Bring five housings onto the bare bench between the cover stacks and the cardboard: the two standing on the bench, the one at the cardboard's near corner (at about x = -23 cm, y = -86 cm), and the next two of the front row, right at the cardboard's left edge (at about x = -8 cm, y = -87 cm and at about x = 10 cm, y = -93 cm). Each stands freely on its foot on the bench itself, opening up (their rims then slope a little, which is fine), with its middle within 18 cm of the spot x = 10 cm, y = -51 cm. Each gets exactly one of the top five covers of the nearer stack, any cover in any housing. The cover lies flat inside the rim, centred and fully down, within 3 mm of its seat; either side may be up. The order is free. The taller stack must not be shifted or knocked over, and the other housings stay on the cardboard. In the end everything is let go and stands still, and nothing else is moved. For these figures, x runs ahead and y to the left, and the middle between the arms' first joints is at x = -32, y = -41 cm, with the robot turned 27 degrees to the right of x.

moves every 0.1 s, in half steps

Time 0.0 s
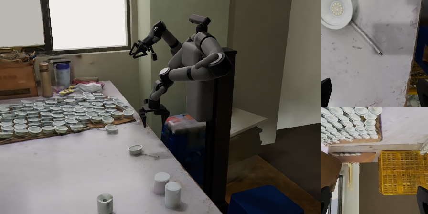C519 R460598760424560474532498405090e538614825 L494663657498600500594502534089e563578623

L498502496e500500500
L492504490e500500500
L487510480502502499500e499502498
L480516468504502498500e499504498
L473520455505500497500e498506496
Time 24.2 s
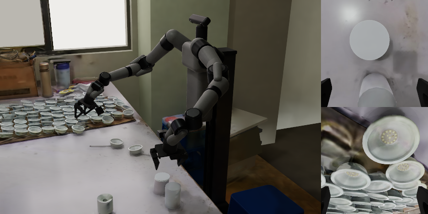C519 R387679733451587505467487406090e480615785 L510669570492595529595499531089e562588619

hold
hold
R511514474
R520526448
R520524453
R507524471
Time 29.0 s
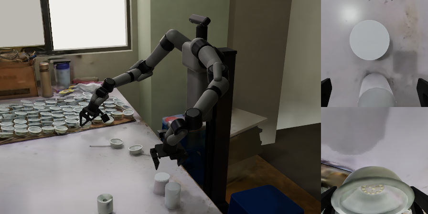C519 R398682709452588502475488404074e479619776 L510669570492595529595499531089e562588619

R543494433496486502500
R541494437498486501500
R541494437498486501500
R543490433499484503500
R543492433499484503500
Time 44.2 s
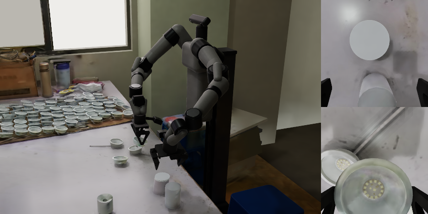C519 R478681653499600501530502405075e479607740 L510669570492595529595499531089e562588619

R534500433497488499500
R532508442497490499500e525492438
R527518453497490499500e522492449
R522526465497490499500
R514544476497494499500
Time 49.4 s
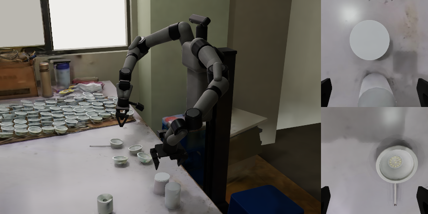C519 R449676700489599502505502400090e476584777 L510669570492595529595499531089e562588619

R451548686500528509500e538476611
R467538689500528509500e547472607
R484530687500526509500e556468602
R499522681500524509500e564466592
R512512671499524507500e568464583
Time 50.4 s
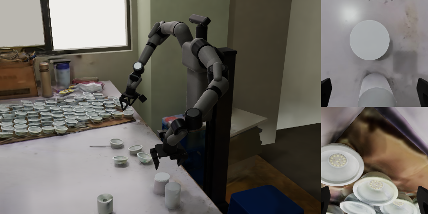C519 R449683779475597507464498407090e505568814 L510669570492595529595499531089e562588619

R533492564498512505500e546478521
R526494543499508503500e533484514
R519498519e517492507
R511500503e506498503
R507502492
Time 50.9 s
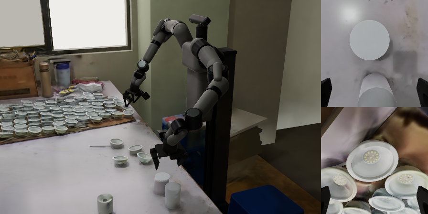C519 R453682789473596509458497409090e511564817 L510669570492595529595499531089e562588619

R509502491
R503500489
R503500489
R502500492
R503502494
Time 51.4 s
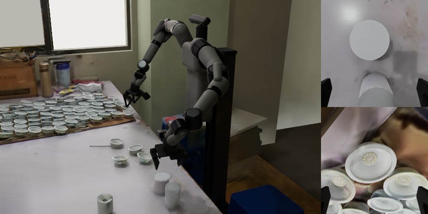C519 R454682788474596508459497409090e511565817 L510669570492595529595499531089e562588619

R503502496
hold
hold
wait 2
R493528504503496501500
R487558509506492499500
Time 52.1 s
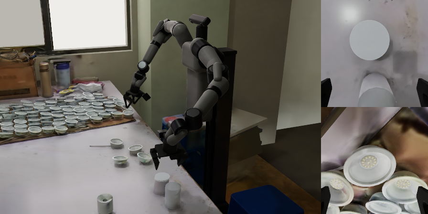C519 R454685788474596509461498408090e510566817 L510669570492595529595499531089e562588619

R493550508505494497500
R491546505
R481552503
R485548506
R496530502
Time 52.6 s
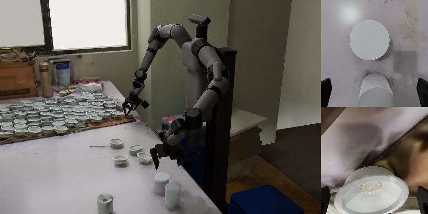C519 R452697789476596510463500407090e502574815 L510669570492595529595499531089e562588619

R492514502
R489508504
R493504504499500503495
R495502503499500503495
R496502505501500502492
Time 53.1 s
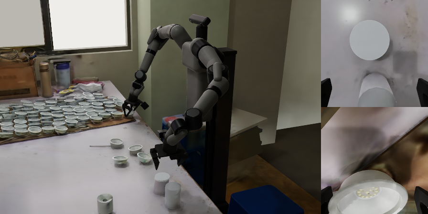C519 R451698789475596509463499407083e501576814 L510669570492595529595499531089e562588619

R497502506501500502492
R497500506500500500492
R499500503500500500492
R501500502500502500492
R500500500500500500495
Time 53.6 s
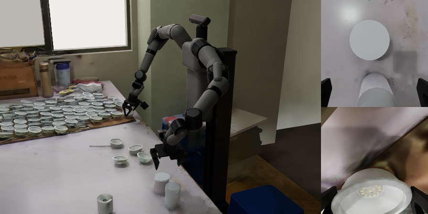C519 R450698789474596509463499407074e501575814 L510669570492595529595499531089e562588619

R500500500500500500495
R500480500500500500506
R500460500
R498422492
R505400488
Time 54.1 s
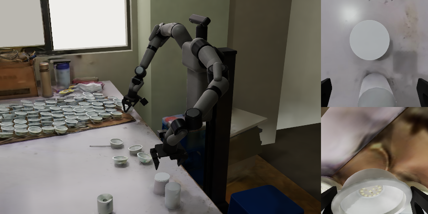C519 R450688788473596509464499407074e505571815 L510669570492595529595499531089e562588619

R502432492
R499474503
R507502505
R506502503
R506502503
R506502503
R505502502
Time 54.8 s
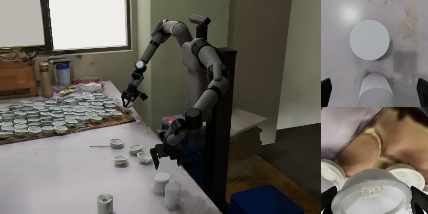C519 R449682787472596509464498407074e509566816 L510669570492595529595499531089e562588619

R505500502
R503500501
hold
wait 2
R507500471500496500500
R515500444500492500500
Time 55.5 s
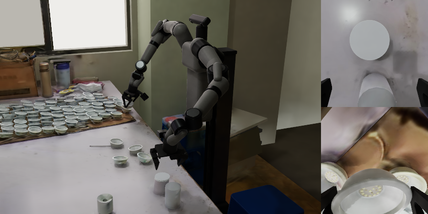C519 R452683786474596510464500407074e508566816 L510669570492595529595499531089e562588619

R520502423498488501500
R511498416499482503500
R509496420499478503500
R510496422497478504500
R511496424497478504500
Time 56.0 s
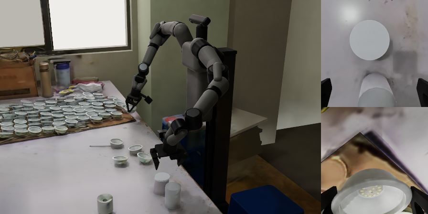C519 R457683768474596506478500402074e504569814 L510669570492595529595499531089e562588619

R514496422498474501500
R511494424498476501500
R511494424499474503500
R515496419499470503500
R514496431498474501500
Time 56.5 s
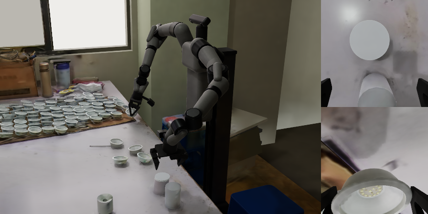C519 R460683752472596500498500400074e498572811 L510669570492595529595499531089e562588619

R516496430498474501500
R514496426498470501500
R513496432496474502500
R513494432496474502500
R515494428499470503500
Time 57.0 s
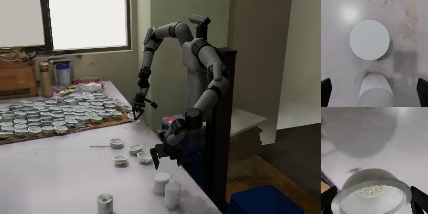C519 R465684738474596495520500402074e493576806 L510669570492595529595499531089e562588619

R511494432498474501500
R506494433497476504500
R509494429499474503500
R508496436499476503500
R506496433497476504500
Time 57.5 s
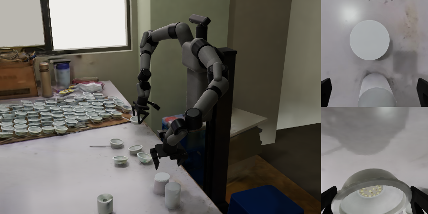C519 R469683723476596489538499408074e486580799 L510669570492595529595499531089e562588619

R507498430499476503500
R510496426498476501500
R515496423498478501500
R516500425499478503500
R514498426498480501500
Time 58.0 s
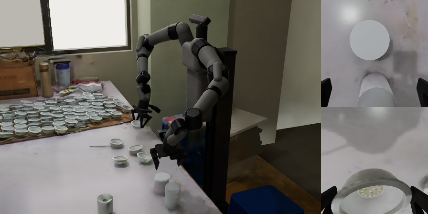C519 R472683706477596484557500418074e480585788 L510669570492595529595499531089e562588619

R516504437497484499500
R510512447498488501500
R510524460498490501500
R509530466498490501500
R504550477
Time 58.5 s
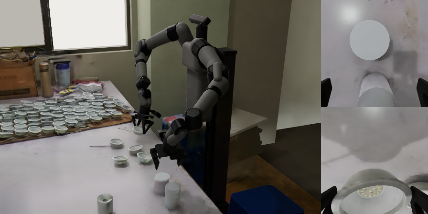C519 R474688696478596483563500423074e477591780 L510669570492595529595499531089e562588619

R505566484
R507548487
R509526491
R501512486
R496510489
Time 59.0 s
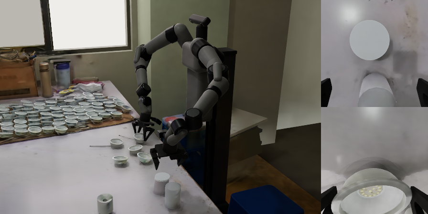C519 R475697696479596483565501424074e476597777 L510669570492595529595499531089e562588619

R499506489
R499502489497500499517
R499500489497500499517
R500500491497500499511
R501498490
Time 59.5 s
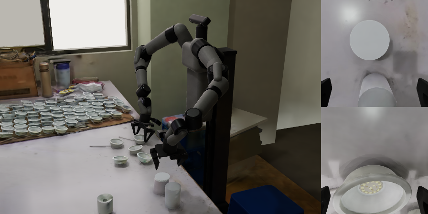C519 R475698696479596483565501424090e476598777 L510669570492595529595499531089e562588619

R501498490
R501498493
R504470500
R509442509
R500406521
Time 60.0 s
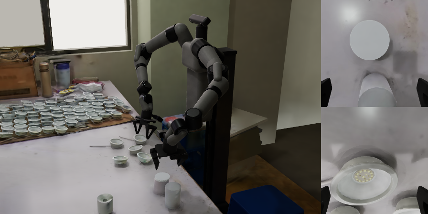C519 R478691695481596481565498424090e477594779 L510669570492595529595499531089e562588619

R482392533
R478430526
R484474513
R502500508
R507502508
R507502508
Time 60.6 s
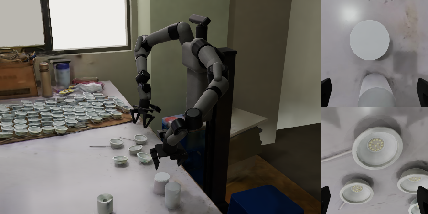C519 R474679698479596480564498423090e478585784 L510669570492595529595499531089e562588619

R504502507
R503500505
R502500504
hold
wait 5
R493500508500506500500e502498508
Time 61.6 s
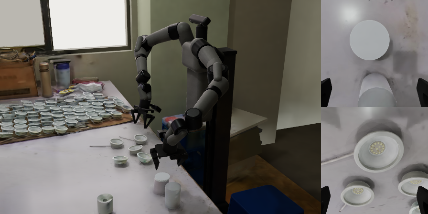C519 R474679699479596481564499423090e478585784 L510669570492595529595499531089e562588619

R476498531502522495500e509492525
R450494564503544489500e519486547
R427488595504562486500e529478566
R417484619505576484500e541470575
R420480642506584481500e550464580
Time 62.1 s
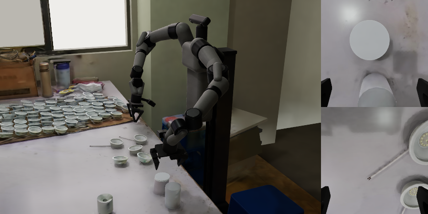C519 R463677720487599493523496403090e485579797 L510669570492595529595499531089e562588619

R426472652504588482500e559460579
R434466655503586485500e564456572
R450466646504580486500e564456558
R464466627504568491500e559460545
R474470599502552495500e548468533
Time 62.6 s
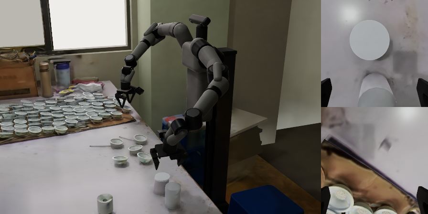C519 R450669754499600500457500410090e498570812 L510669570492595529595499531089e562588619

R487480560501532497500e530480518
R494492526500514500500e511492508
R496498505
R495500496
R495500498
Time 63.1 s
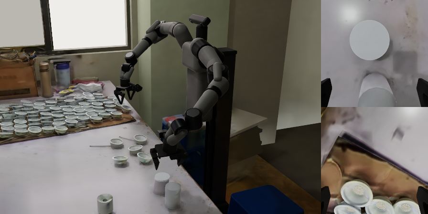C519 R450667759500600500449501414090e502567814 L510669570492595529595499531089e562588619

R495498498
R495498498
R495498498
R496500500
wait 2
L489512522487500498495
L477524545476500493495
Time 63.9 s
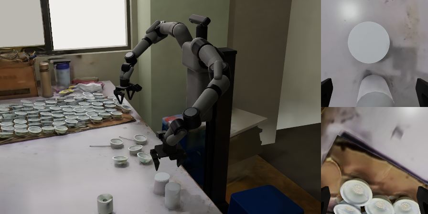C519 R449667759500600500448500414090e502567814 L510671572492596526595499533087e564586620

L475522550467502490490
L475508534467500493490
L491498509479498495493
L496506505486500496500
L497518506484498495500
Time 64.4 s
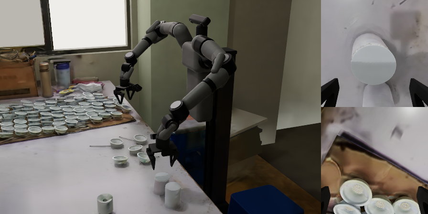C519 R449667759500600500448500414090e502567814 L505676581499600505595499533074e568578621

L495526512489502497500
L496522505495502498500
L500516496
L502512492
L502516492
